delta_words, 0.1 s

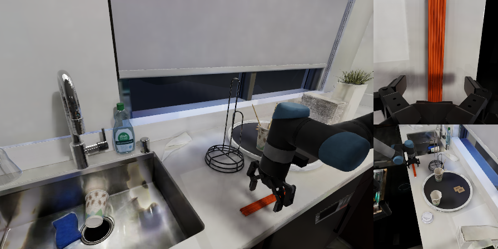R 256 433 419, -4 100 -2, 47 0 -88, 85. Camera 457, 1 41 91, 100 -3 0

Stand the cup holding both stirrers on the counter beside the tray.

R up 22 tipaway 0 open 1
